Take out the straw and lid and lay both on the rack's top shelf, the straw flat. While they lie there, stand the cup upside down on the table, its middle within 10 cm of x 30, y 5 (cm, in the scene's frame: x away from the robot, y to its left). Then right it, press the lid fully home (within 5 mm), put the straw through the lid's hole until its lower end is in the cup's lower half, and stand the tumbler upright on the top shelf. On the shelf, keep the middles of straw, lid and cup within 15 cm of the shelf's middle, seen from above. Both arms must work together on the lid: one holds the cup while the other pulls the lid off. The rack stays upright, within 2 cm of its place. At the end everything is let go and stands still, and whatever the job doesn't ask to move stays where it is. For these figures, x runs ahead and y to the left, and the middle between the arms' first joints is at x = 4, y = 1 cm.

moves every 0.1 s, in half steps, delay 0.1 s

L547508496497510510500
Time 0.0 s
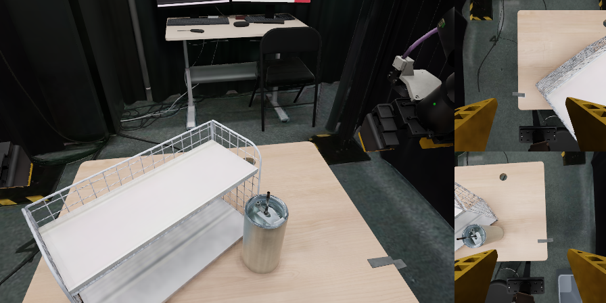C538 R571574348492588547599502513093 L411576326495588547599498515093

L592516493493520519500
L627520487498528528500
L624512483507524533500
L609508483519518535500
L602506492526514534500
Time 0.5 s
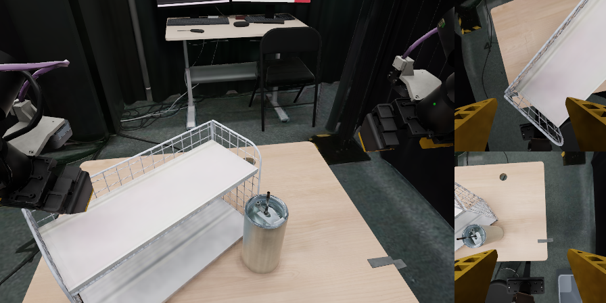C538 R571574348492588547599502513093 L435582323495590544599511488093

L603508500534510529500
L604504506543508524500
L606506509552504515500
L609502513557500508500
L612504520561494496500
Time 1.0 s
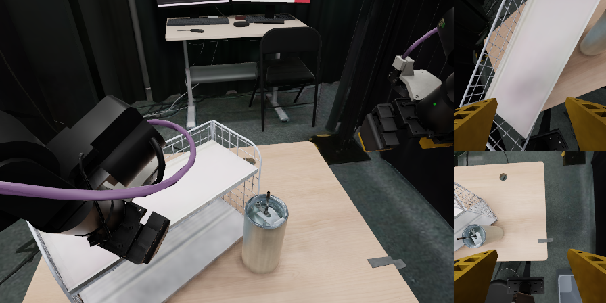C538 R571574348492588547599502513093 L462589319491580559589533469093

L618508524564490489500
L621520529564486479500
L625522529562482472500
L625524533560480460500
L624530535557478453500
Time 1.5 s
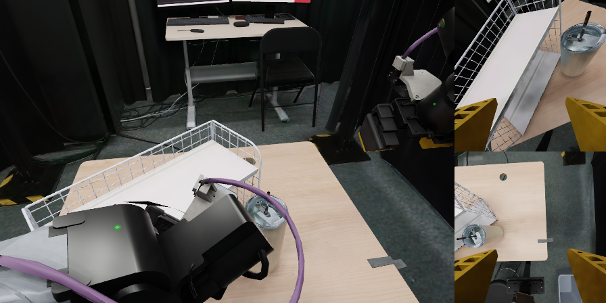C538 R571574348492588547599502513093 L488598319496559580589539476093

L618540537552478447500
L616546536549478440500
L614550534545480438500
L615550532541480435500
L579520525531484448500
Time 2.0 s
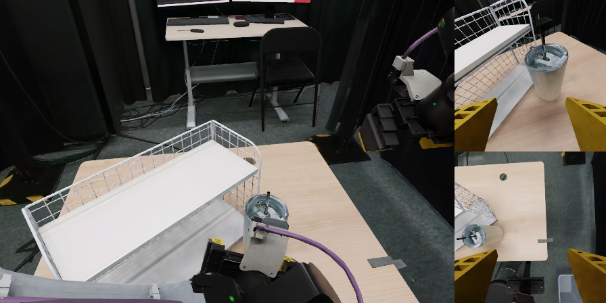C538 R571574348492588547599502513093 L513616325501537593598519491093

L542490516524486461500
L517460510519488468500
L509462505515490478500
L506472503510492485500
L504476503510494489500
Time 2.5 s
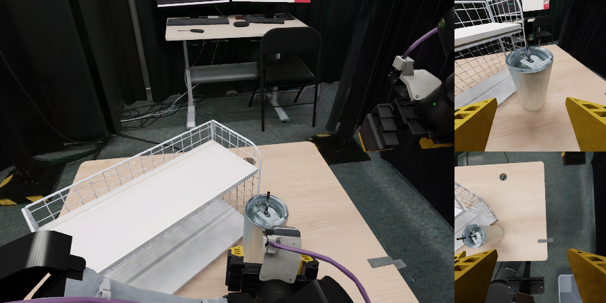C538 R571574348492588547599502513093 L518618327503531595600506495093

L502482500507496493500
L504486501505498495500
L502492500
L502496500
hold
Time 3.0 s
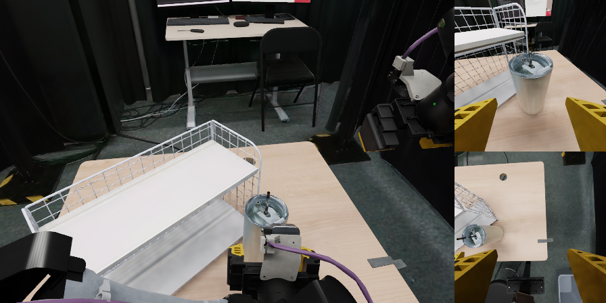C538 R571574348492588547599502513093 L518616327502527596600502498093

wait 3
L504530513512494502500
L507558525524488503500
L506590533529480506500
L495608538529476510500
L489588533525476506500
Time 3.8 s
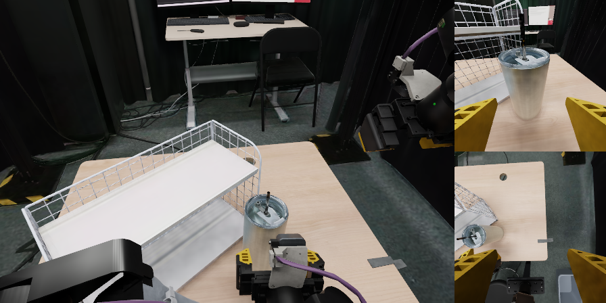C538 R571574348492588547599502513093 L522625330497517599600502503093

L485562534522476501500
L487544535519478497500
L489542535515480496500
L487534524508488499500
L484524516503492505500
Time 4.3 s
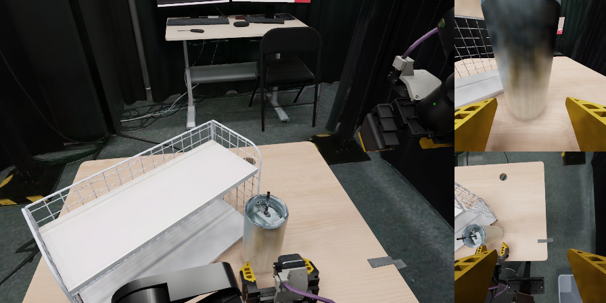C538 R571574348492588547599502513093 L522638335485505599599501515093

L483512524499492504500
L483512536499492506500
L482518546497490510500
L479526548496490512500
L480532546494490515500
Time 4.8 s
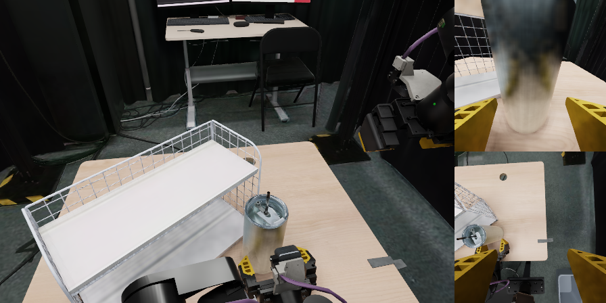C538 R571574348492588547599502513093 L521636340479502598598495521093

L480536544494492517500
L483536532492496517500
L487536520491498519500
L490536513491502519500
L493536509492502517500
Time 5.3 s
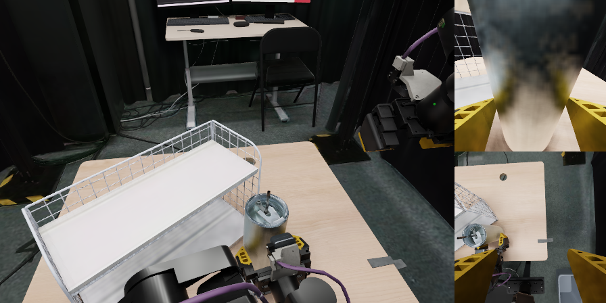C538 R571574348492588547599502513093 L519636345474502596596494526093

L493536509492502517500
L493536507492502517500
L493532507492502515500
L497522508494504511500
L499510504497504506500
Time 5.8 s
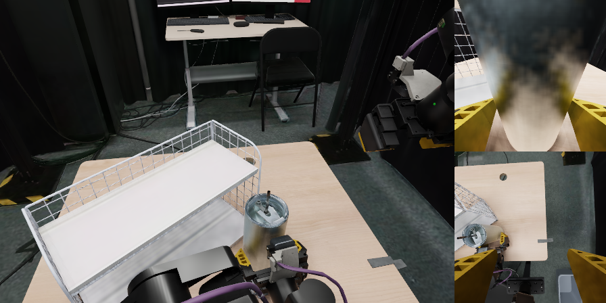C538 R571574348492588547599502513093 L518640345473503596596501527093

L502506502
hold
hold
hold
hold
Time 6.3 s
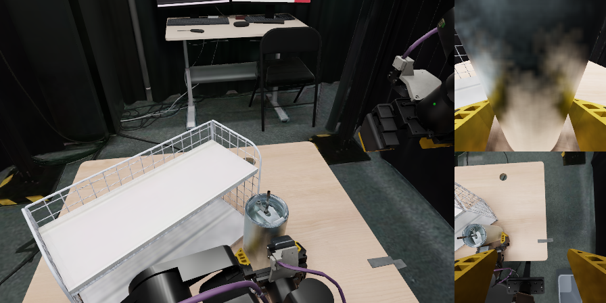C538 R571574348492588547599502513093 L518641346474504597597503526093

hold
hold
L498498502
L497498504
L497500506500498498500
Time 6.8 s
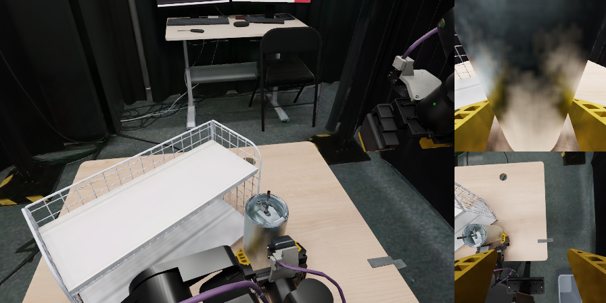C538 R571574348492588547599502513093 L518641346474503597597503526093

L497500506
L497500504
hold
hold
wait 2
L502500502
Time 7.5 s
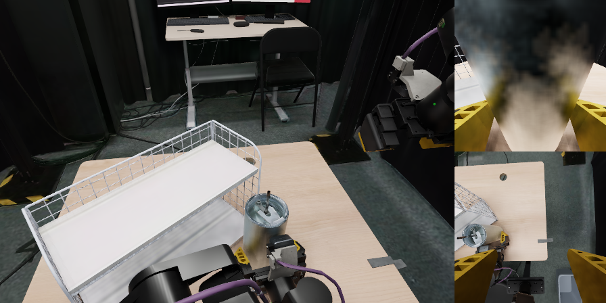C538 R571574348492588547599502513093 L518641347474503596596503526093

L503500505
L503498505
L503498505
L504498503
L506498503
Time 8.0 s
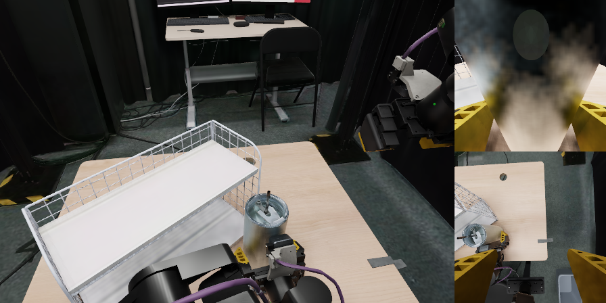C538 R571574348492588547599502513093 L518641347473504596596503527093

L506498503
L504498501
hold
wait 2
R464510481506488499495 L500498500500500500467
R429518460512476500495 L500498500500500500467
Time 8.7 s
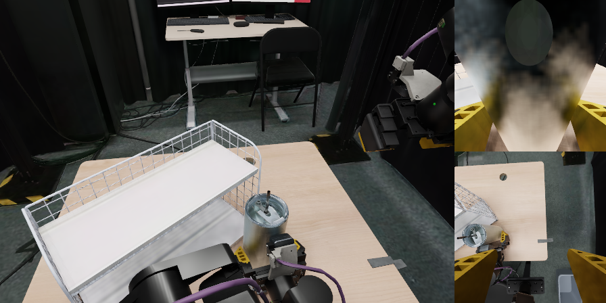C538 R571575348492588547599502513092 L518641347473504596596503527090

R401522444518466500492 L500498500500500500475
R399510444526464502494 L500498500500500500475
R410506453527466506492 L500498500500500500475
R414510462525468508495
R418512466523468509493 L497470494500496500490
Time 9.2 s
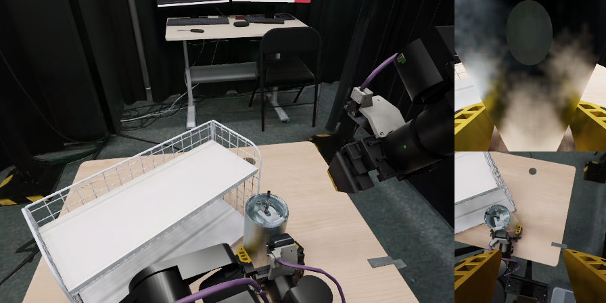C538 R551581336477584549591501541080 L518641347473504596596503527087

R416510468523468509495 L494442487498494500490
R416508466523468511493 L477438446498498498490
R416506468522468515500 L459440405500500498490
R414506466520470517493 L446450379505504491490
R412506468520470519495 L451456370512506486490
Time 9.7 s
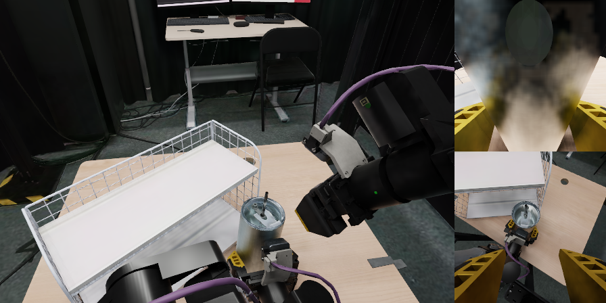C538 R533586325460579547575500566069 L513640340475507597597511524087

R406506465519470521493 L458470407514500484490
R404506464519470525495 L465478447515492482490
R434494481515482522500 L477490477512490484490
R464482501514496518500 L480502487510490485490
R484472512510504516500 L481500489509490491490
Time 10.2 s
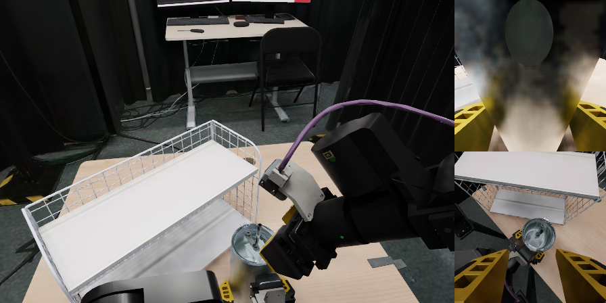C538 R517592316444573539557500582061 L510640326482507598598507518087

R492478511509506511500 L481498491509490495490
R497482508507506509500 L483496492506490499490
R497484508505506509500 L483496492506492501490
R497488504505504507500 L485496492506492501490
R498494502 L485496492506492503490
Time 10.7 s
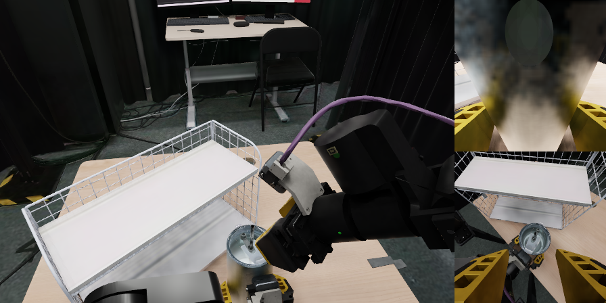C538 R516589317441569543559500581061 L509641326481506598598502519087

L485496492506492503490
L489496494504494501490
L493496495
L497496495
L499496496
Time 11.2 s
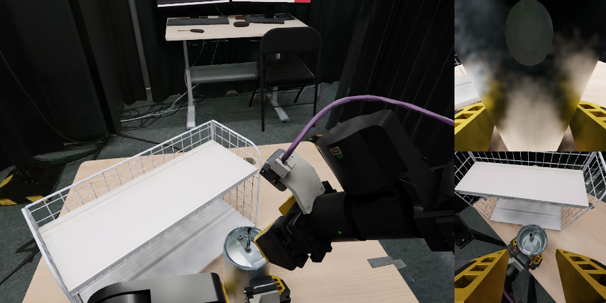C538 R515589318441567544560500580061 L508641326478504597597503522087

L498496498
L498496498
L498496498
L498496498
L498496500
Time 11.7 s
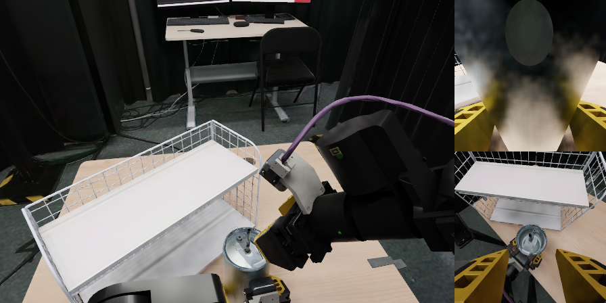C538 R515589318441568544560500580061 L508641325477504597597503523087

L500496500
L500496500
hold
L502496502
L504496503
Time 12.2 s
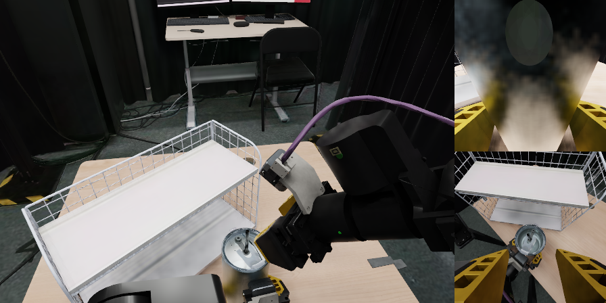C538 R515589318441568544560500580061 L507641325477503597597502523087

L504496503
L504496503
L504496503
L504496503
L504498503
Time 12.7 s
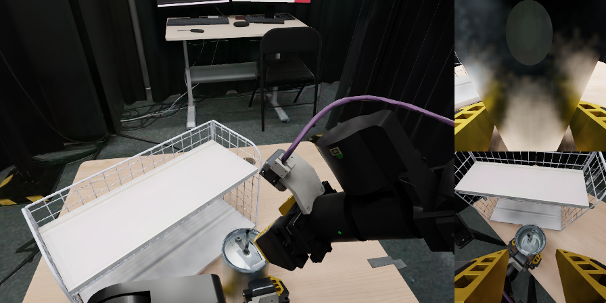C538 R515589318441568544560500580061 L507641325477503597597503523087

L504498503
R485524508500498500488 L504498503
R470546516500498500488 L504498503
R459558523500498500484 L504498501
R449550529501500504489 L504498501
R449536533503500506488 L504498501
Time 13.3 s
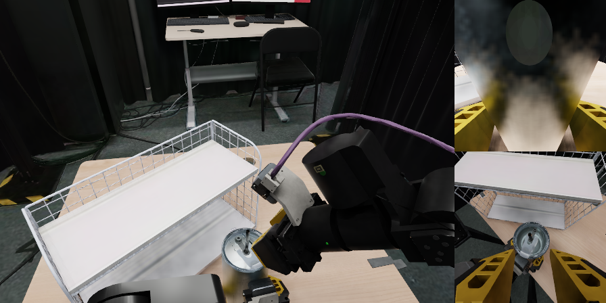C538 R513597319442569542559500581041 L507641325477503597597503523087

R455526534505502507493 L504498503
R468504526505502509500 L504498501
R477492517505502509500 L504498501
R486490512503502506500
R491496509
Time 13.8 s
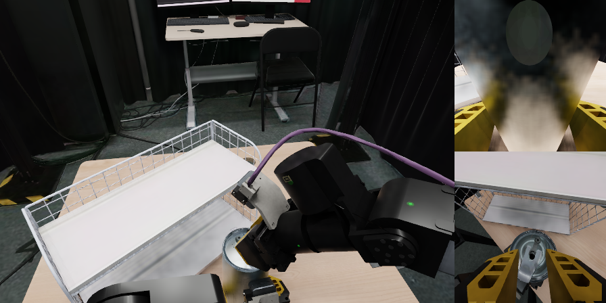C538 R507602322441569543559500581032 L507641325477503597597503523087

R493498507
R493500505
R495500505
R497500504
hold
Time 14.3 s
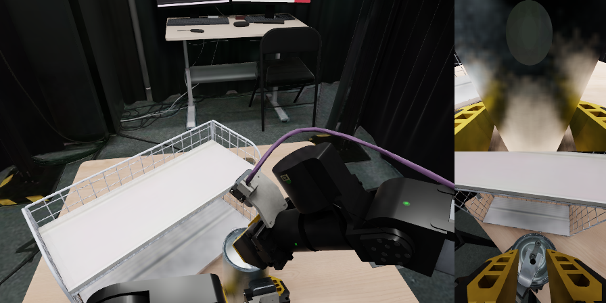C538 R506602323441568543559500581032 L507641325477503597597503523087

R500498502500502500468
R500498502500500500468
R500498500500500500489
hold
hold
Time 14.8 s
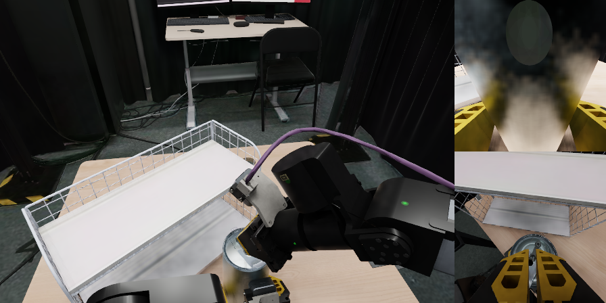C538 R506602323441568543559501581005 L507641325477503597597503523087

hold
R500478500
R500458500
R500420500
R502392498
R505378497
R505376497
R507380495
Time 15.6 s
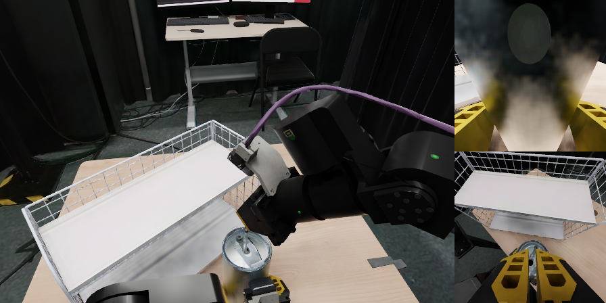C538 R505585324441567544560500580005 L507641325477503597597502523087

R507382495
R509384495
R509384493
R511426493
R516476488495500493496
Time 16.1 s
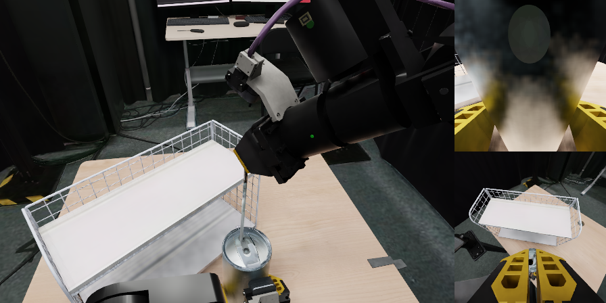C538 R504558325438564546560500580005 L507641325477503597597502523087

R520520485492500487496
R516522488491500489496
R511514491495498493496
R509510493495498495496
R507508495
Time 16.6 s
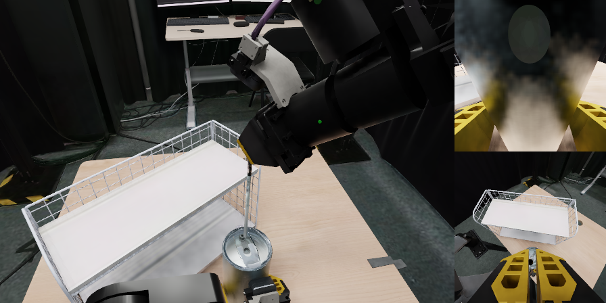C538 R505557324440566545560500580005 L507641325477503597597503523087

R505504497
hold
hold
hold
hold
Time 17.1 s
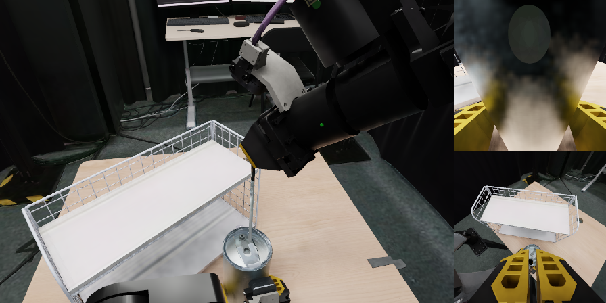C538 R506558323441568544560500580005 L507641325477503597597503523087

hold
hold
hold
hold
hold
R503500506490510515496
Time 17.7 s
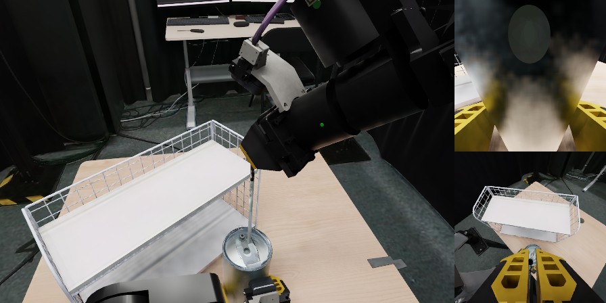C538 R506558323441568543559501581005 L507641325477503597597503523087

R507502511478520529496
R510504516466526542496
R509500511461528551496
R503494510462530557496
R497492510461528561496
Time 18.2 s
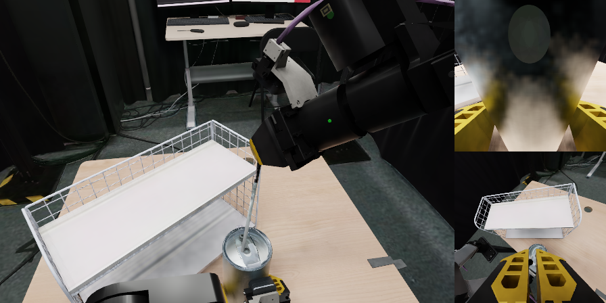C538 R510561327437566541569523569005 L507641325477503597597503523087

R496498516461530561496
R497500524463532562496
R496506530463534562496
R495506534465536562496
R497508538467536562496
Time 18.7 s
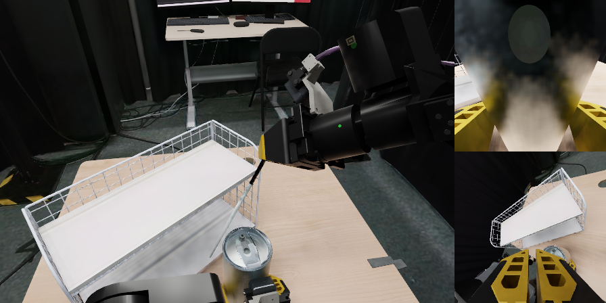C538 R512567332428556541569559541005 L507641325477503597597503523087

R496508542469536562496
R500510546469538562496
R499510550471538563496
R501512553473536563496
R503512553473536565496
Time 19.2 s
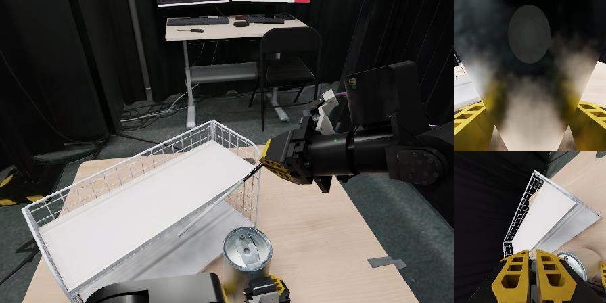C538 R514576341425544549554584506005 L507641325477503597597503523087

R504512555475534565496
R504510555477532567496
R502518555479528564496
R499532554480524560496
R490542541488516545496
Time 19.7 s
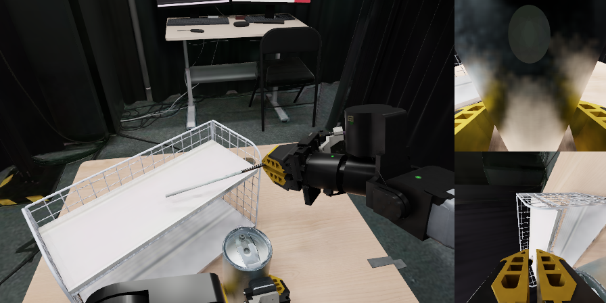C538 R516586351425531558522595478005 L507641325477503597597503523087

R488542529495510534496
R487530518505506523496
R488522512510502517496
R491518507511502512496
R495516503511502510496
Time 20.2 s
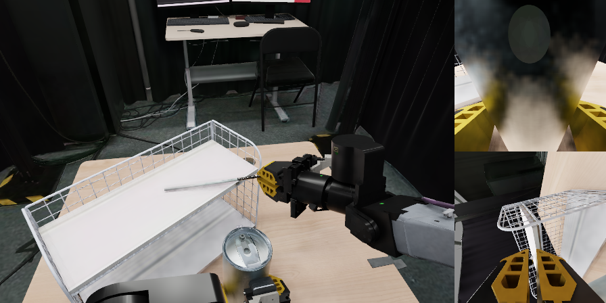C538 R515598356425525561508595470005 L507640325477503597597503523087

R496506499509502507496
R498502498505502507496
hold
R498504498
R499506496
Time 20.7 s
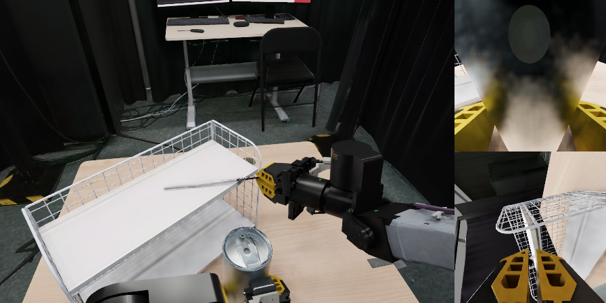C538 R515599357424521562505596473005 L507640325477503597597502523087

R499508496
R499506496
hold
hold
hold
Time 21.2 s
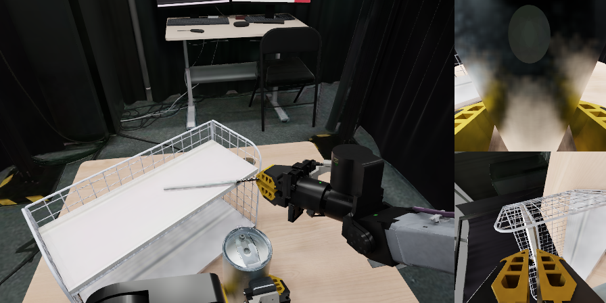C538 R515600356424520562503596473005 L507640325477503597597502523087

hold
hold
hold
hold
hold
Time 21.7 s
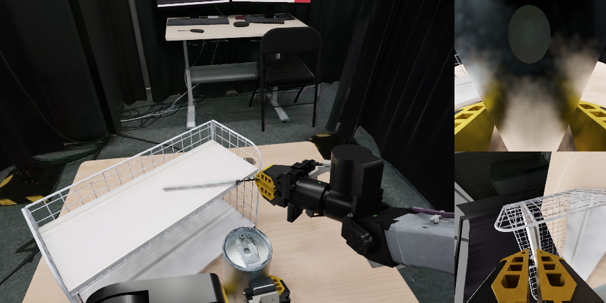C538 R515600356424520562503596473005 L507640325477503597597502523087

hold
hold
R500502500500500498540
R500502500500500498540
R500502500500500500536
R500502500500498500512
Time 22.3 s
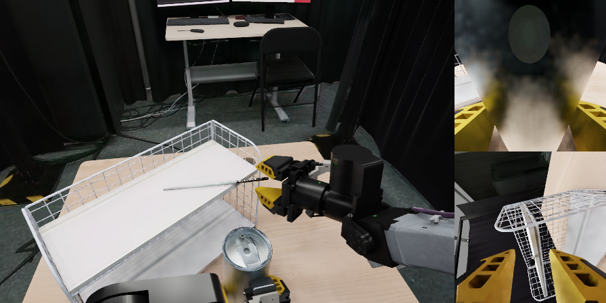C538 R515600356424520562503596473046 L507640325477503597597502523087

R500502500500498500506
hold
hold
hold
R520494487
R539488469
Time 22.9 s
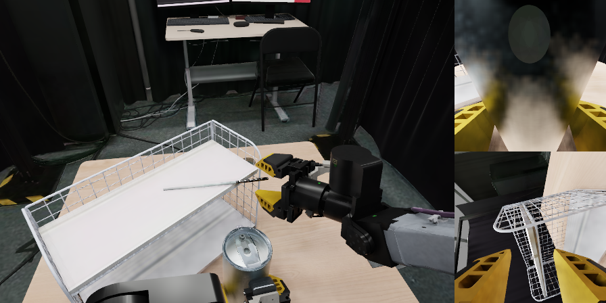C538 R515600356424520562503596473055 L507640325477503597597502523087

R541484453502500484500
R532480444504498470500
R509494447505494452506
R497506461503496438506
R488508468506494428506
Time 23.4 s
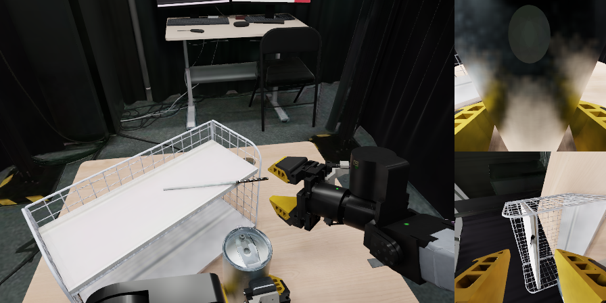C538 R519597349427526563514596476059 L507640325477503597597502523087

R496508473508494424500
R504510472509492422505
R508512473507490420500
R508516471505488420505
R509518467503486420500
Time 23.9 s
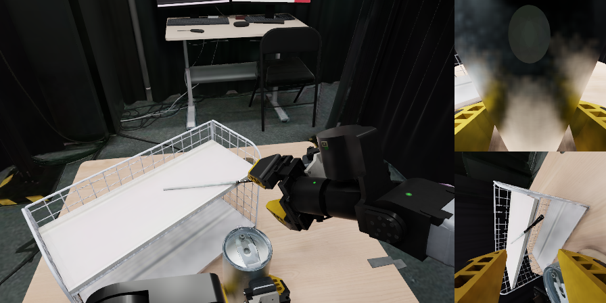C538 R514596343437550559553584485067 L507640325477503597597502523087

R511516463503486420507
R512510459501484419505
R515508454501486419508
R517506450501486419506
R518506444503488418510
